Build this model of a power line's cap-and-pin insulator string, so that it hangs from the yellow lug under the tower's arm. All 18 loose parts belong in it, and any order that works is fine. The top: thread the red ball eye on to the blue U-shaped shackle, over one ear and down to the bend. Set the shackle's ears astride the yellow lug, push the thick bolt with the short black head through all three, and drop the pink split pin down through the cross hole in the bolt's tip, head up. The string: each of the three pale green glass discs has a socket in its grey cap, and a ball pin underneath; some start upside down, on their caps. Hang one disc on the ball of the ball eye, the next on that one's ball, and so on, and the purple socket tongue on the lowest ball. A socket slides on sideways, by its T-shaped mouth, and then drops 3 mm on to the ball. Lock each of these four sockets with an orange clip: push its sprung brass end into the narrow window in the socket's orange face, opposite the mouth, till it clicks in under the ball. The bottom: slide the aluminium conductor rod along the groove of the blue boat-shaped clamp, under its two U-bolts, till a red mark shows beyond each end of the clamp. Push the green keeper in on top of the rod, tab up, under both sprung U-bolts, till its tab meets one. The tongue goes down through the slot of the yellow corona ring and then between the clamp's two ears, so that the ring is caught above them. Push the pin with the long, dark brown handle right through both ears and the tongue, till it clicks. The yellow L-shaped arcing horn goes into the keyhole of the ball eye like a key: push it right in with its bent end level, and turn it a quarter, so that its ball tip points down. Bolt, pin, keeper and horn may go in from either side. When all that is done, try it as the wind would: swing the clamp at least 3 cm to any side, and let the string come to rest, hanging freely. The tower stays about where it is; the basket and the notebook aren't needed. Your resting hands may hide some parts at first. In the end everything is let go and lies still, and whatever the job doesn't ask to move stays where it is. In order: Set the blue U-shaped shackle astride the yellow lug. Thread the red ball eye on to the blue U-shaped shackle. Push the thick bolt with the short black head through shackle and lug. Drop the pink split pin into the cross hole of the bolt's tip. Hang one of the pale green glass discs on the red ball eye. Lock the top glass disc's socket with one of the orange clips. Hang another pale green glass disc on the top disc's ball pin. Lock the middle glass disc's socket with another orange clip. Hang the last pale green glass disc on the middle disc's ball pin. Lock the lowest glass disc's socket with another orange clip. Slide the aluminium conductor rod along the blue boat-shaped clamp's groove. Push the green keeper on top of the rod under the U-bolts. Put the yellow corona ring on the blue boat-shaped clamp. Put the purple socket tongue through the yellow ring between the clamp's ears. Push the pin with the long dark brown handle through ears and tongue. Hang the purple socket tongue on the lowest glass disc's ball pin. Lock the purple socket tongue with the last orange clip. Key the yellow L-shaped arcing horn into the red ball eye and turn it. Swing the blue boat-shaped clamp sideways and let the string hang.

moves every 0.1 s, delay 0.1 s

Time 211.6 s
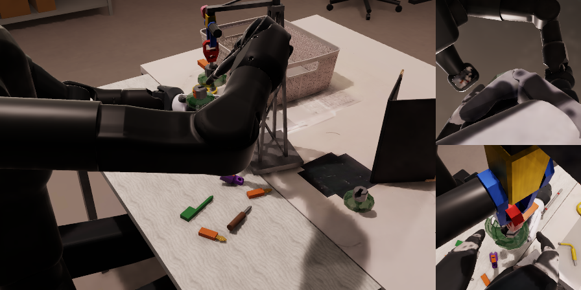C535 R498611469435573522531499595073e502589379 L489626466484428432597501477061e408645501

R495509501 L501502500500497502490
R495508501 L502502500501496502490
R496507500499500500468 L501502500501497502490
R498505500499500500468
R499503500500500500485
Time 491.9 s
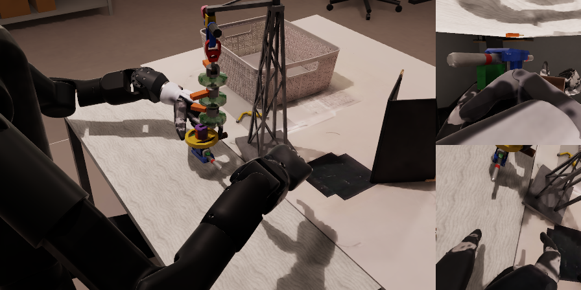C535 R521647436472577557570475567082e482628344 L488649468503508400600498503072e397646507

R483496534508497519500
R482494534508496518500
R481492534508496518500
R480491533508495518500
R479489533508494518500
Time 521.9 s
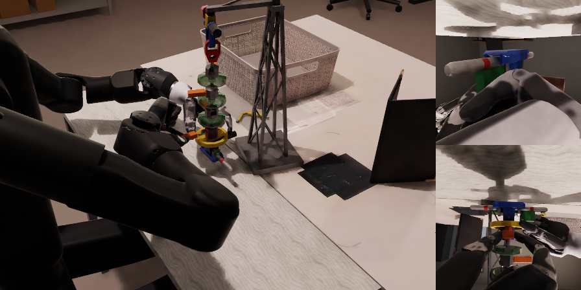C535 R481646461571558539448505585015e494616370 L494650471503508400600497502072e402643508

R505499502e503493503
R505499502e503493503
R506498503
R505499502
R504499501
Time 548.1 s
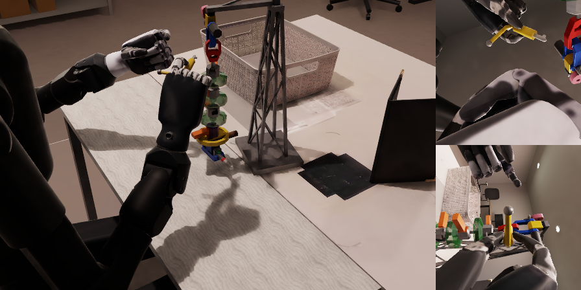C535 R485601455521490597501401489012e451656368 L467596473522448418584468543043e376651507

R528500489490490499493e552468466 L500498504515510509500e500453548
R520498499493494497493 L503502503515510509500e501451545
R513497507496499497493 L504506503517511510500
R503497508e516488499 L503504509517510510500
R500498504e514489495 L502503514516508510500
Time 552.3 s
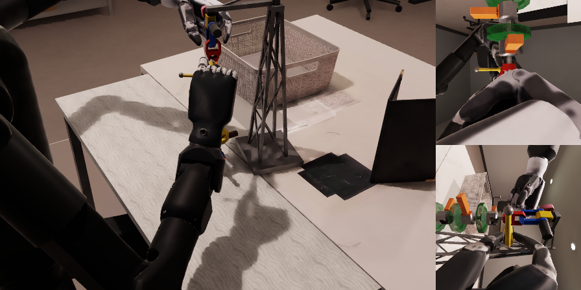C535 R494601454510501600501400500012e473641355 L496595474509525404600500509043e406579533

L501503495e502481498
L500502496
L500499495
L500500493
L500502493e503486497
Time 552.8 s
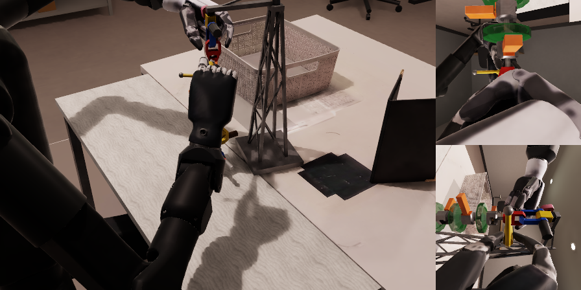C535 R494601454510501600501400500012e473641355 L496596471509525404600499509043e408575532

L500503496500500501472e502485497
L499501498501501500472
L500498500501500500486
L500498500500500500495
L500498500500500500495
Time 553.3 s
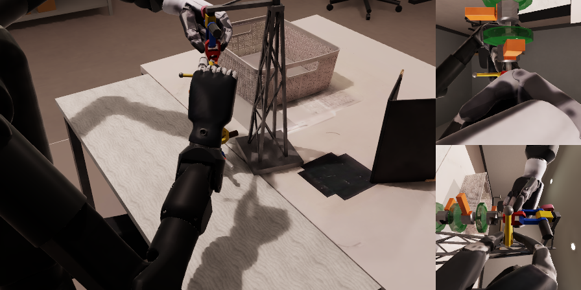C535 R494601454510501600501400500012e473641355 L496598470508525404600500509030e408572532

L500499500500500500495
L500499500500500500505
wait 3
L500500500500506500500
L501501501500512500500
L503501502500514499500
L504501501500514499500
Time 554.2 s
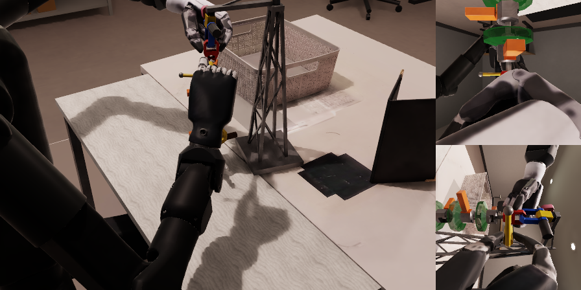C535 R494601454510501600501400500012e473641355 L495598470497525403600501498030e410573531

L503501501500508499500
L503501500
hold
hold
hold
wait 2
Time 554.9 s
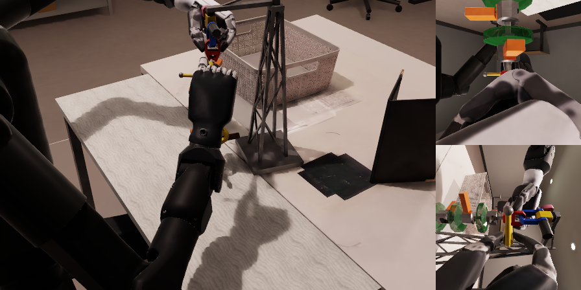C535 R494601454510501600501400500012e474641355 L496598470489525404599500488030e413574530

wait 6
R500500502501499499493
R500500505
R501500507
R500499507501499499493
R499499507
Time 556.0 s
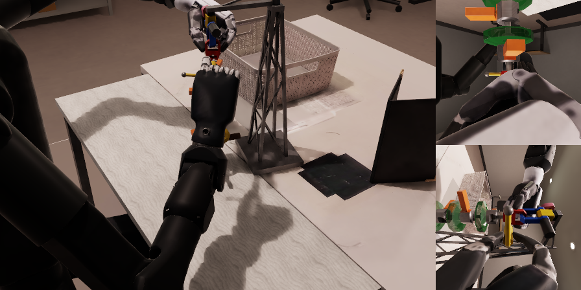C535 R495601456510500600500400500012e474641357 L496598470488525404599500488030e413574529

R499499508
R499499508e506495506
R499499508e507495505
R500499507
R501499506
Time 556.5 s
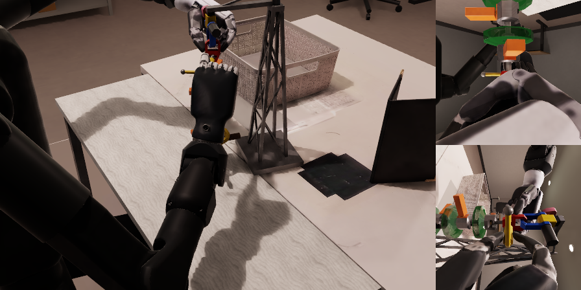C535 R495601459509499600500400499012e476640360 L496598470488525404599500488030e413574529

R501499507
R501499507
R501499507
R500500507
R500500507
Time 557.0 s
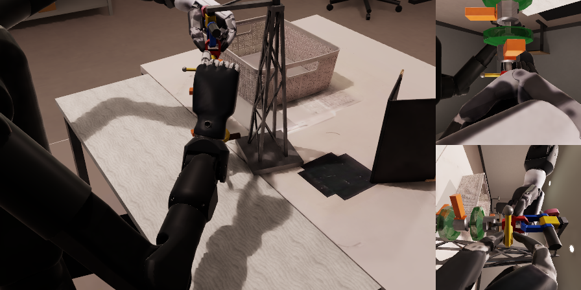C535 R495601461508499600500400499012e477639362 L496598470489525404599500488030e413574529

R500499508
R500499506
R500500500 L499501498
R500500500 L498501497
L498501497
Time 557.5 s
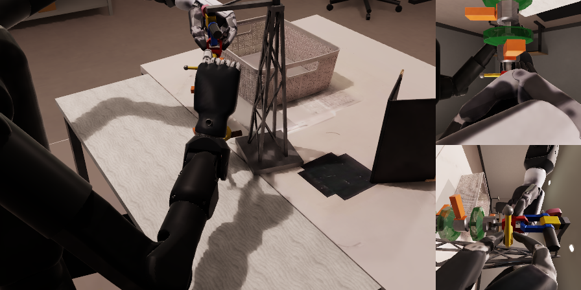C535 R496601463509499600500400499012e477639363 L497597472490526404599499489030e413574530

L499501497
L499501497
L499500498
L499500498
R500499501497499502493 L499500498
R500498500494498505493 L499501498
R501499501496499507493
R500501501499499508493 L501500503
R501501502499500498493 L501500503
R501501502498501488493 L501500503
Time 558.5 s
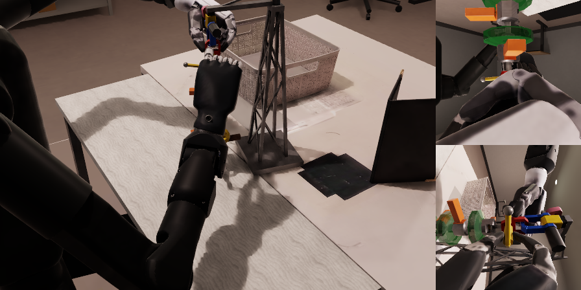C535 R495601463506504600507400503012e477639362 L496598470488526404599500488030e413574529

R502501503499501497493 L501500503
R502500503501500511493
R500500503501500506493
R499501502500500496493
R500501502499500495493
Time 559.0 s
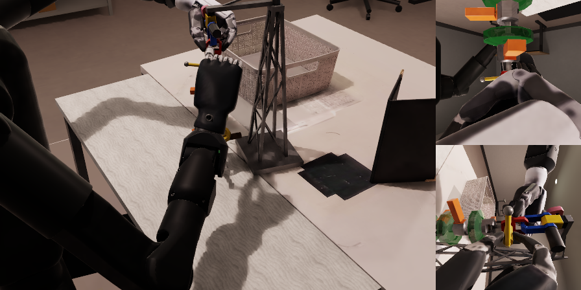C535 R496601464507504600506400503012e478639363 L497598471489526404599500489030e413574529

R502500502
hold
hold
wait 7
R500501500499500493493
R500501499499500485493
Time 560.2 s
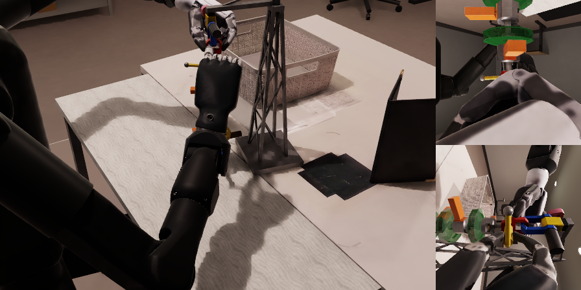C535 R496601464507504600500400504012e479637363 L497598471489526404599500489030e413574530

R501500499498501482493 L500500500500501500500
R502500499497501481493
R502499499498500480493
R503499499498500481493 L501500499500501500500
R503499500497501481493e517478497
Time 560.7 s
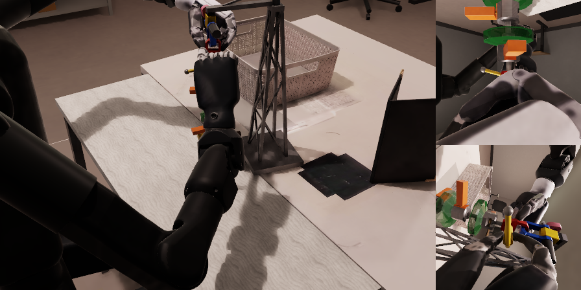C535 R495601464509504600471405506012e484632362 L496598471488526404599500488030e413574529

R502499500497501481493e517477497 L501500500500502500500
R501499500497500480493
R503499499497500480493
R502499499497500480493
R502499499497501481493 L500500500500501500500
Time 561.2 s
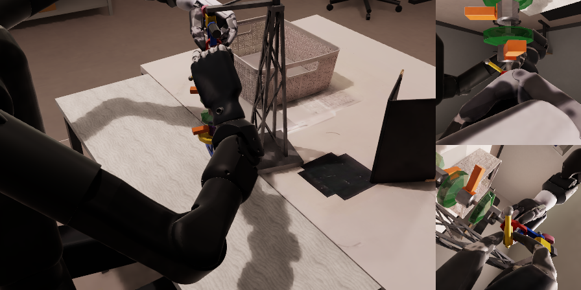C535 R495601464511505599438423511012e491622362 L497598471487526404599500486030e414574529

R502499500497501481493
R502499499498501481493 L500500500500502500500
R502499499498500480493
R502499499497500481493
R501499500497501481493
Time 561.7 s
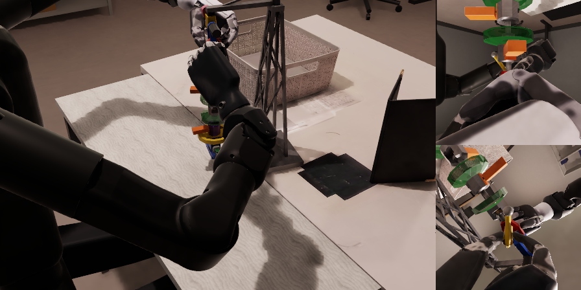C535 R495602464513505599416448514012e495615361 L497597471485526405599500484030e414574529

R500498500497501480493
R500499499497500480493 L500500500500502500500
R500498499497500481493
R501498499497501481493
R501499499497501481493
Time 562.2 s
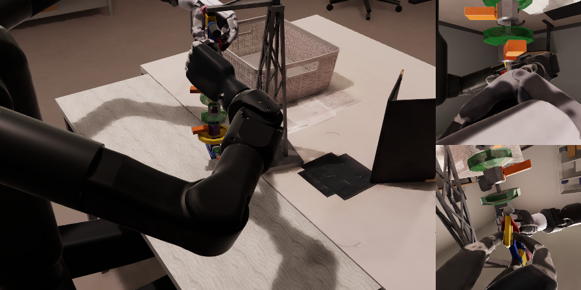C535 R496602464515505599404477516012e497607361 L497597471484526405599500483030e415574529

R501498499497500481493 L500499500500501500500
R501498500496500481493
R501499500498501488493
R501498500499501496493
Re501494498
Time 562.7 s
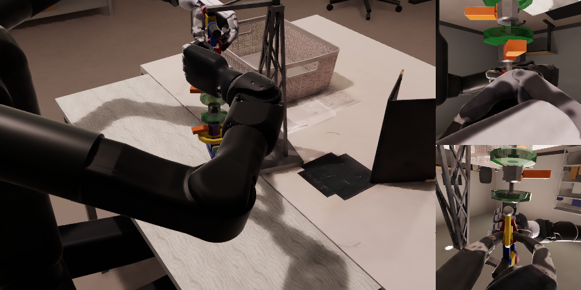C535 R496602464517505598402504517012e499600360 L497597471483526405598500482030e415574528

hold
hold
hold
hold
R500500499500500501520
R500501499500500501520
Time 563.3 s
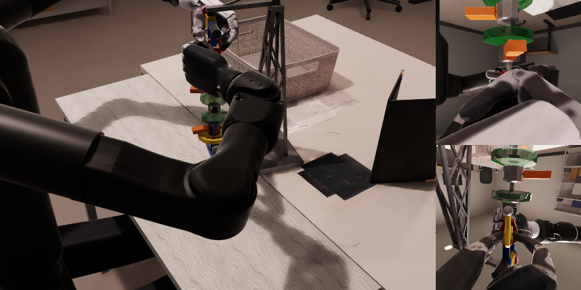C535 R496602464517505598402505517012e500599360 L497597471483526405598500482030e415574528

R500501500500500500513
R498501499500499500505 L501500503
L501500504
L501500504
L501500503
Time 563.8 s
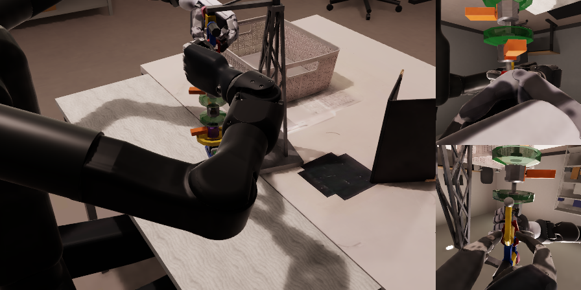C535 R496602464518505598402504518019e500599360 L496597470481525405598500481030e415575528

L501501502
hold
hold
hold
hold
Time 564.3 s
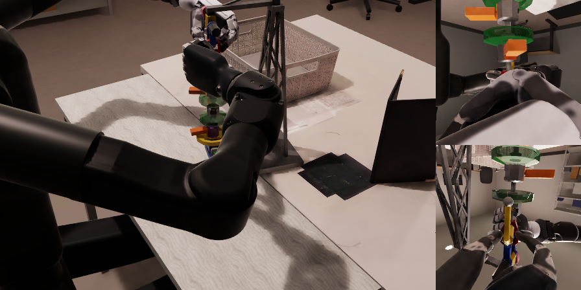C535 R496602464517505598402504517019e500599359 L496597470481525405598500481030e415575528

hold
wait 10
R498500491 L500499499
R497500482 L499499498
R495505471500502500500
R494508464501504499500
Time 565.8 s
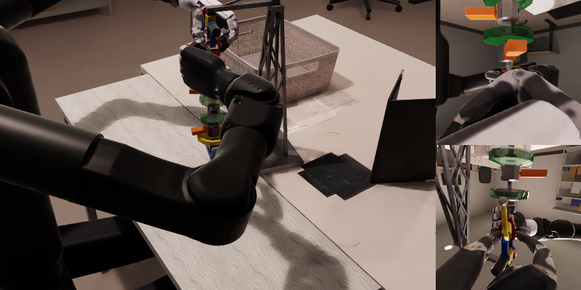C535 R494601459517504598401504517019e498600354 L496597470482525405598500481030e415575528

R496508472500503500500
R495515476503508498500
R492520477508514496500
R485521472509515496500 L500499500500497500500
R487516469508516498500 L500499501500493500500
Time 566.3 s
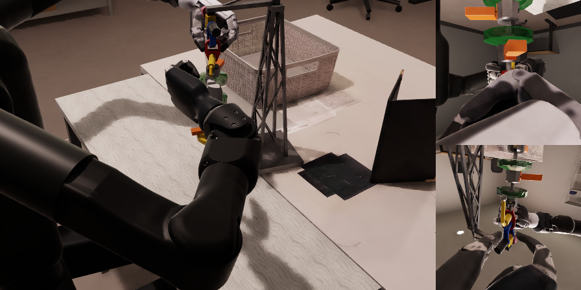C535 R490606447532492594406508533019e492604339 L496597470484526405599500483030e414574529

R489506467508516497500 L499499501500491501500
R490502467509515497500e468524464 L498499500500490501500
R491498467508514497500e466525467 L498499500500491500500
R492499470507513499500 L498499499500492500500
R492502476504510500500 L499498500500494500500
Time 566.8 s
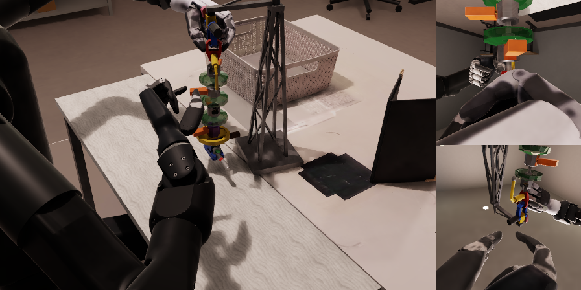C535 R486603433553473580418507556019e480612324 L497598470500525403600501500030e411573531

R495499481503508499500 L498499500500496500500
R496497485503506499500e480513488 L499499500
R497497488503505499500e481516491 L500499500500498500500e499488499
R497500491502505500500 Le500487498
R497501493501504500500 L500498500
